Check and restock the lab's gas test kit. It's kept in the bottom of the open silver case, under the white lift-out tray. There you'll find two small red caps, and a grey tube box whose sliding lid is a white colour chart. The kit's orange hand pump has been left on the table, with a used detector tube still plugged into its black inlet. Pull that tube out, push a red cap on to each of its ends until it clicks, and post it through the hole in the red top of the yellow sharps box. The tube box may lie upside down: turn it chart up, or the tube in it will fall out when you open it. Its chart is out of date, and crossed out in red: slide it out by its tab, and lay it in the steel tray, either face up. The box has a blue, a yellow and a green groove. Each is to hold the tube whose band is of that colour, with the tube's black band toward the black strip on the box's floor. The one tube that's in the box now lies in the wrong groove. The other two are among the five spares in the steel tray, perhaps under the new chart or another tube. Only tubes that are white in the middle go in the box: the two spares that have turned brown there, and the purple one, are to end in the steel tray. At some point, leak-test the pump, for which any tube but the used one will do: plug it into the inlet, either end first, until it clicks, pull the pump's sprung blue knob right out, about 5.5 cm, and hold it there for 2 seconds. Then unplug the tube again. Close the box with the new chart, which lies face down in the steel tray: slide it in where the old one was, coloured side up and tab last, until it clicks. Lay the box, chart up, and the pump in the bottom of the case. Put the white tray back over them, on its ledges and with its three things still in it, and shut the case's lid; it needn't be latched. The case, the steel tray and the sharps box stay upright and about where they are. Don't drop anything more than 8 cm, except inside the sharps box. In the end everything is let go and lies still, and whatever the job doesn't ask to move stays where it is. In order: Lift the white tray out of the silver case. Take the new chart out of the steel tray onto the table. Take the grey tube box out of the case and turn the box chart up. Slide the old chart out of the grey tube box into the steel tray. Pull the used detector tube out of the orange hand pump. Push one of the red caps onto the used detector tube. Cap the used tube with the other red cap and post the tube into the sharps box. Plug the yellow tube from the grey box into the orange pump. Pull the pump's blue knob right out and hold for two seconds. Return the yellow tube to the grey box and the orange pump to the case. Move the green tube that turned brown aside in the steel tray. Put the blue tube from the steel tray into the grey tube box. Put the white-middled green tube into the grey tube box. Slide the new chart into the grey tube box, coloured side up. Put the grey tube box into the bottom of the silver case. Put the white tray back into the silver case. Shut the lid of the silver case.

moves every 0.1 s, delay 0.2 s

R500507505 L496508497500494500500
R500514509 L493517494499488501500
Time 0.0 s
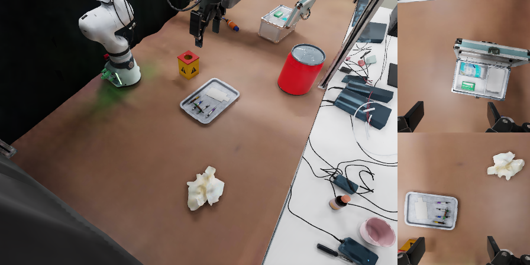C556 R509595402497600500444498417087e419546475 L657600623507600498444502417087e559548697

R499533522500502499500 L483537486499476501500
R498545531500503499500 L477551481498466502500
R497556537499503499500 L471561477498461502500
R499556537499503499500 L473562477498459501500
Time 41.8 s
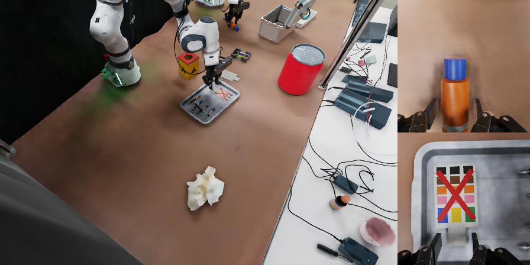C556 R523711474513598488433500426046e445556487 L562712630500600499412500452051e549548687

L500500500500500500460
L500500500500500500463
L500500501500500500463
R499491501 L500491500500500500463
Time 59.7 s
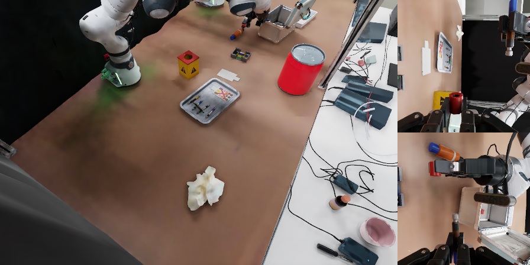C556 R593656548534572560535431563009e464579465 L567671561452510413496400491019e580564682

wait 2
L500491499
L501482498
L502468496
L503461496
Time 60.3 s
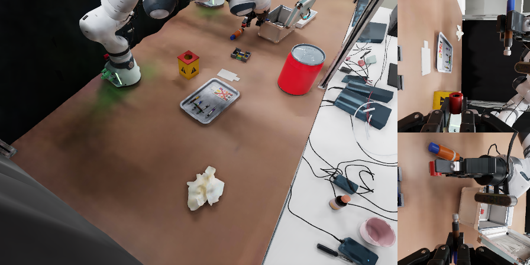C556 R593656548534572560535431563009e464580465 L567668561451510413495401491019e577561684

L502466496
L501475498
L500491499
L501497500
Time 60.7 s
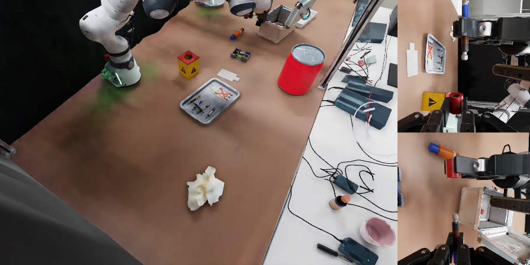C556 R593656548534572560535431563009e464580465 L568654559451511413495401490019e570555687

hold
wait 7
L506500494499500499490
L511500489
L517500485
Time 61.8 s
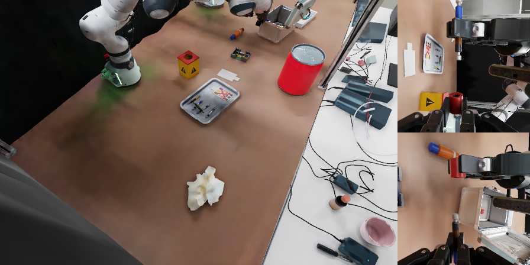C556 R593656548534572560535431563009e464580465 L569653559452510413495400491019e570555687

L517501485500501499490
L513500489
L508501493
L505501496
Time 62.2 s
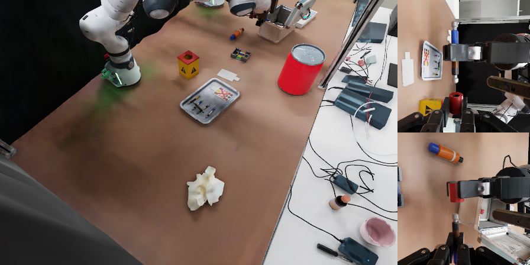C556 R593656548534572560535431563009e464580465 L576653553452509413494400493019e574558686

L506501496
L508501495
Re501504496 L509502495
Re501504495 L511501493
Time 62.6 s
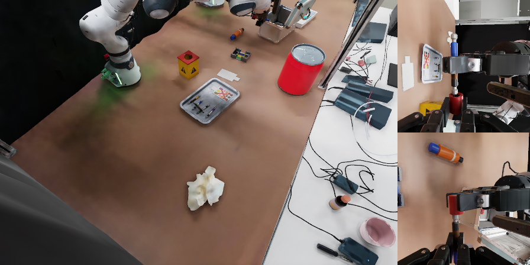C556 R593656548535572560535431563009e464580465 L578653552452509413494400492019e576560685

L512501493
L514500493
L512500494
L509500496
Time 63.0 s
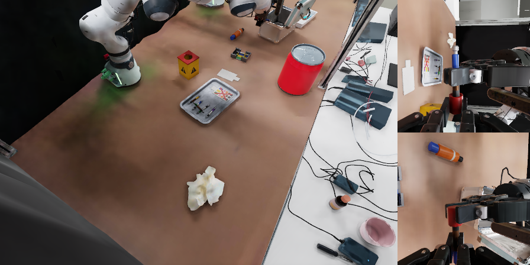C556 R593656548535572560535430563009e464581464 L582653549451509413494400492019e578562683

R498500503 L508500497
R497500504 L507500499
R497500504 L507500499
R497500504 L507500499
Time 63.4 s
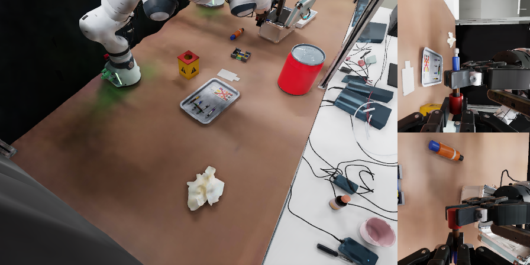C556 R593656547535572560535431563009e464581464 L582653548450509414494400492019e579562683

R497500504 L507500499
R497500504 L507500499
R497500504 L507500499
R497500504 L507500499
R497500504 L507500499
R497500504 L507500499
R497500504 L507500499
R497500504 L507500499
R497500504 L507500499
R497500504 L507500499
R497500504 L503500501
R497500504 L499500504
R498500504 L499499504
R499499502 L501499502
L502499500500499500517
L502500499500499500517
L502500500500500500517
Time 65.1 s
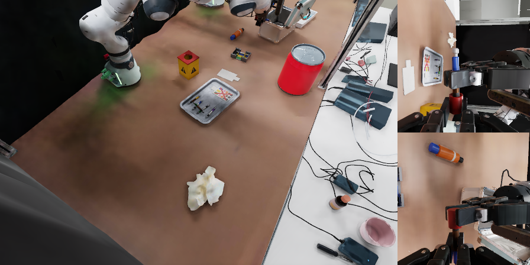C556 R593656548534572560535431563009e464581464 L581653549451510413494400492019e578562683

L501500500500500499510
R501499499 L492500505
R501500499 L484500509
L483503523501500498500
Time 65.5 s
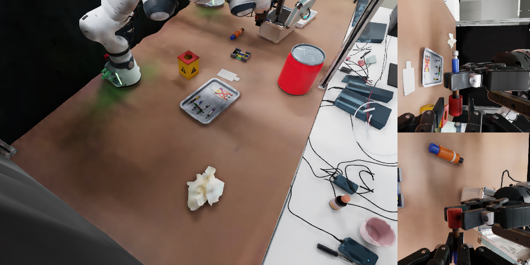C556 R592656548534572560535431563009e464581464 L582653550451510413494400492036e577561684

L490506534501500496500
L520512542501500493500
L543517543502501490500
L556519542506502487500
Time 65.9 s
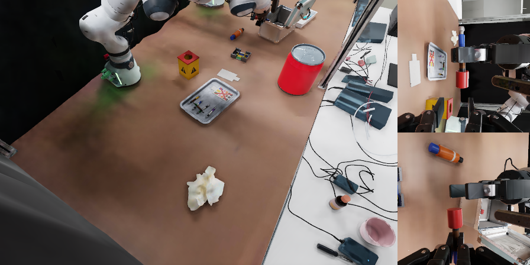C556 R592656548534572560535431563009e464581464 L579657561453514413488401490036e574557688

L551520541509502485500
L548519539514501482500
L550518540516501481500
L551519541521502479500
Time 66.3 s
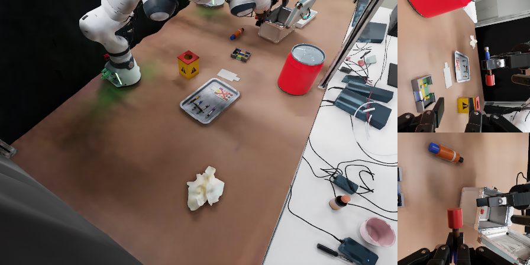C556 R593656548534572560535431563009e464581464 L602666579457535417466408479036e573555693

L551521541524502477500
L548519537528502475500
L543517536529502475500
L540518534530502476500
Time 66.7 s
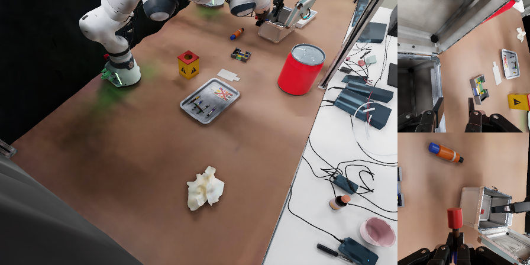C556 R593656548534572560535431563009e464581464 L624674596473573437438437453036e568552694

L536516532528502478500
L523509520518501486500
L522516517517500487500
L516515512512500491500
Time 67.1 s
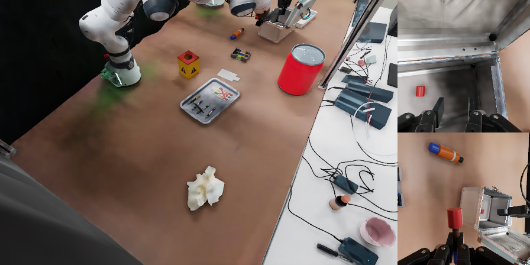C556 R593656548534572560535431563009e464581464 L638680608497595469424478439036e566552692

L522522515517500487500
L515512510511501492500
L515523511510500492500
L510534507507500494500
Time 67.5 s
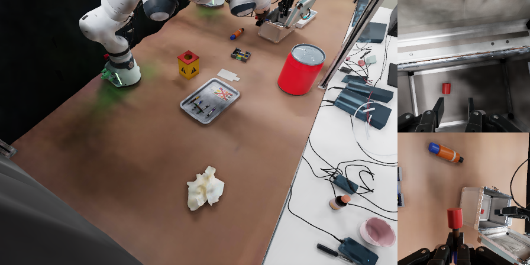C556 R593656548534572560535431563009e464581464 L645687614511599488421502438036e568555687

L508537506506500495500
L504526499
L503506500
L502499501
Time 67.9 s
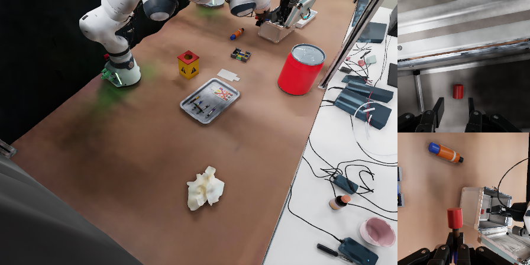C556 R593656548534572560535431563009e464581464 L647700616516599495421510439036e572559681

hold
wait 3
L500506500500500500492
L501513500500500500492
L502518500500500500494
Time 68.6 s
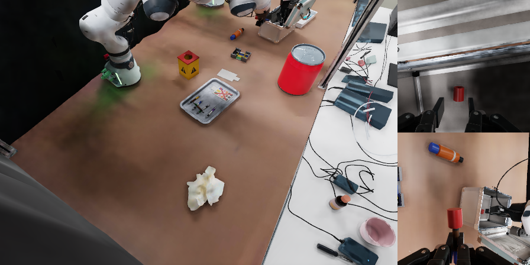C556 R593656548534572560535431563009e464581464 L648701616516599495421510439034e573561679

L503517499
L503513498
L503512498
L503512499
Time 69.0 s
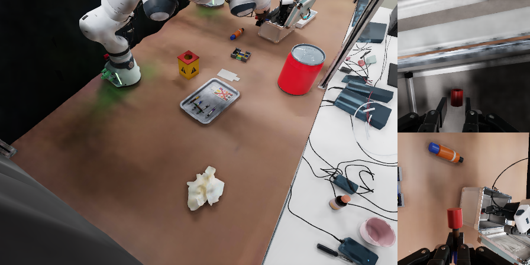C556 R593656548534572560535431563009e464581464 L648707616516599495421510439028e576564677

L503512499
L502506499
L502502499
L501500500500500499472
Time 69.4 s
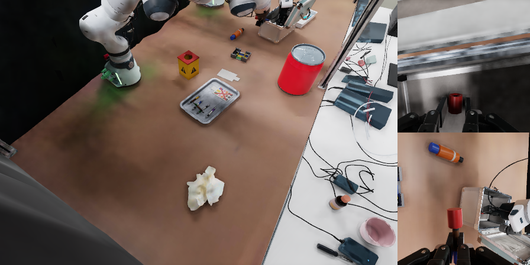C556 R593656548534572560535431563009e464581464 L649711615516599495421510439028e577566675

L501500501500500499472
L500500501500500500473
L500500501500500500481
L500500501500500500481
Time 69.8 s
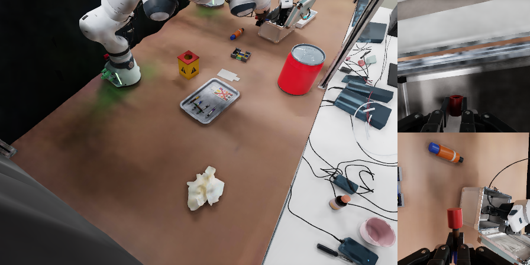C556 R593656548534572560535431563009e464581464 L649711615517598495421510439019e577566675

L500500500500500500481
hold
R500499500505506504491 L498492500
R500499500509511508491 L497483501
R500499500517520516491 L496461501
R499499501524528523491 L497447502
R499498501527530525491 L497439501
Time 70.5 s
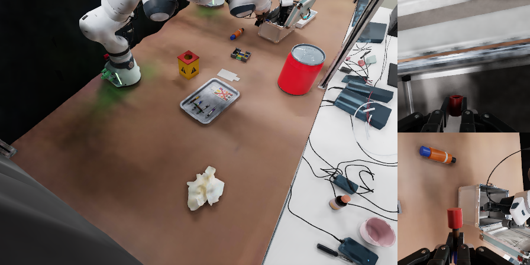C556 R593656548535569564555430545009e464581463 L649704615517598495421510439019e573562679

R498499501528529526491 L496442501
R499498501529528527491 L476458487490497507490
R499498500530526528491 L457471475480495513490
R499498501530524529491 L442485469475494517490
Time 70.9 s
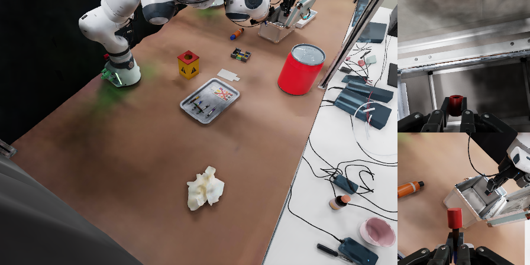C556 R593656548541556572588454486009e464584459 L645680613515599491423506437019e564552688

R499498500530523530491 L442490469477493516490
R499497500517513517491 L464494478486496510490
R498497501517511517491 L464494478487496509490
R499497502527517528491 L455491473485493513490
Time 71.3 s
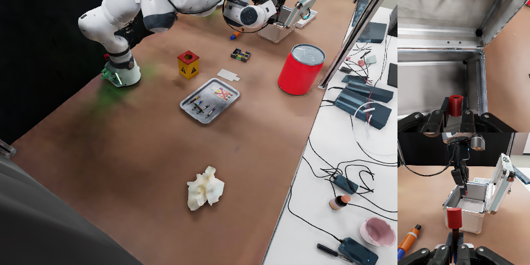C556 R593656548544544578587500451009e464588455 L623675601496592462431470434019e556548693

R500499499532518532491 L436488463483493515490
R500499498532516532491 L438488466486493513490
R500496500532514533491 L443489466489493512490
R500496501532512534491 L442489465491493512490
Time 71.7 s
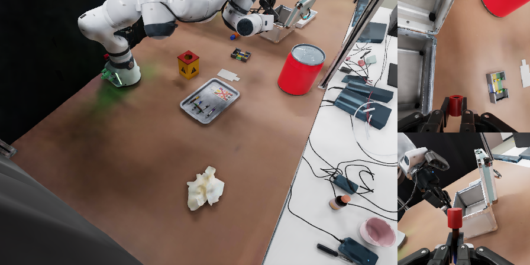C556 R593656548547530583559559445009e465593451 L602671588484581443446445436019e551547694

R500497500532510534491 L444490467495493510490
R500497499532509533491e500518490 L448490470497493509490
R500498499523506524491e500514492 L464493478498495506490
R500498500515503515491 L478495486498496503490
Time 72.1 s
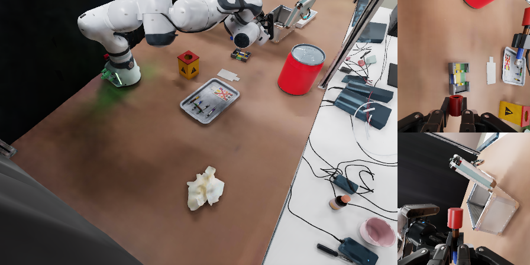C556 R593655549549515586509597478009e465598448 L578667575478573435462432437019e546546693

R500497501507501508491 L494499494
R500497500 L497500497
hold
hold
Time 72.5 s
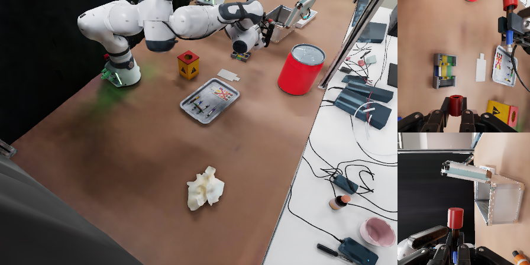C556 R593654549549511586495599491009e465602446 L572666571479571433466430437019e545546692

hold
hold
hold
hold
hold
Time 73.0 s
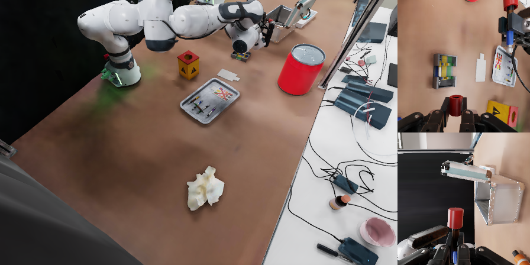C556 R593654549549511586494599491009e465601446 L572666571479571433466430437019e545546692

hold
L499494494
L497488488
L492478478500501500490
L490474473
L492477476501500499490
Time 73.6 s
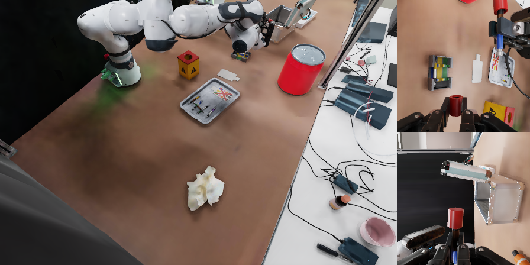C556 R593654549549511586494599491009e465601446 L571661566478570432466430438019e545546691

L495484483
L498495493
L499498498
L500502501
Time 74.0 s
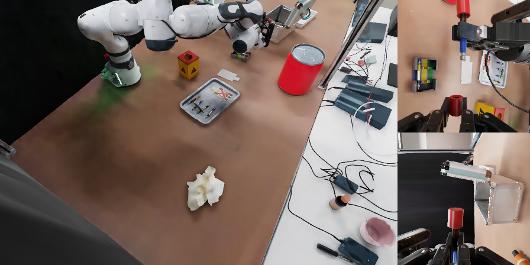C556 R593654549549511586494599491009e465601446 L569654558479571433465430438019e544546691

hold
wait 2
L506499496499501499490
L512498491
L518499485
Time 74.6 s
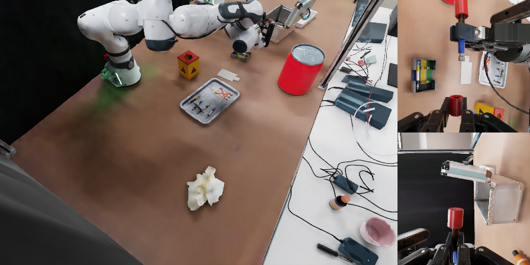C556 R593654549549511586494599491009e465601446 L569654558479571433464430438019e545547690

L519500483
L514500487
L509500492
L506500496
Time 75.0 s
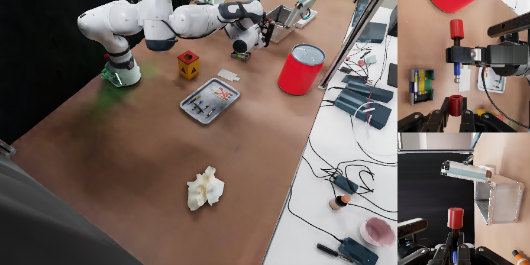C556 R593654549549511586494599491009e465601446 L577654552479571432464430438019e549549687

L507499495
L508500495
L508500494
L510500494
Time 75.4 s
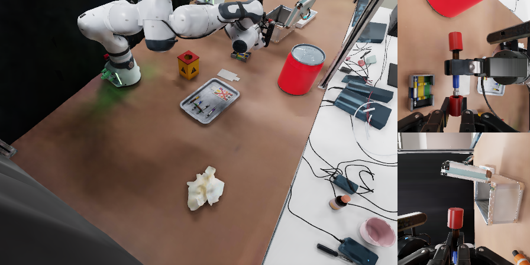C556 R593654549549511586494599491009e465601446 L580654550479571432464430438019e552550685

L512499493
L514499493
L513499493
R499500502 L509499496
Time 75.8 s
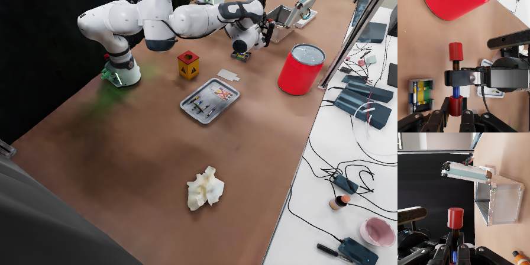C556 R593654548550511586494599490009e465601446 L583654548478571433464430438019e554551683

R498500504 L507498498
R497500505 L506498499
R497500505 L506498499
R497500505 L506498499
